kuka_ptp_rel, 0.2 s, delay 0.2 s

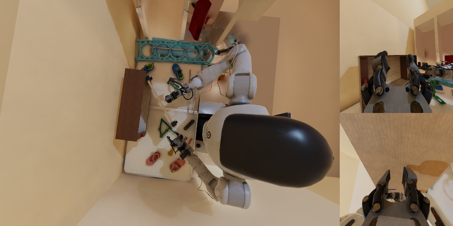R joints -106 -31 63 -109 36 -31 -2, 363 -190 219, 83 55 0, 0 0 -100, 33. L joints 91 -65 -46 -90 79 1 69, 293 53 324, 51 -51 69, -69 -72 -3, 48. Camera 323 -55 1189, 1 -4 -100, -99 -12 0

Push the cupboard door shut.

R: PTP_REL {A1 1.67, A2 -1.26, A3 -0.59, A4 0.41, A5 -0.30, A6 1.31, A7 0.22}
R: GRIP(33.3)
L: PTP_REL {A1 -0.35, A2 -1.11, A3 -1.20, A4 2.44, A5 -0.97, A6 1.11, A7 -0.24}
L: GRIP(49.8)
